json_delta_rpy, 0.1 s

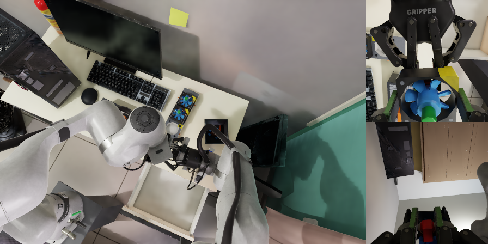R 400 35 239, -20 98 9, -98 -20 0, 21. L 399 37 274, 0 2 -100, -99 -16 0, 72. Camera 294 -122 1147, 26 13 -96, 47 -88 1

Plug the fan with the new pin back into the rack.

{"right": {"position": {"x": 1.3, "y": -6.7, "z": -0.5}, "grip": 0.32}, "left": {"grip": 0.38}}
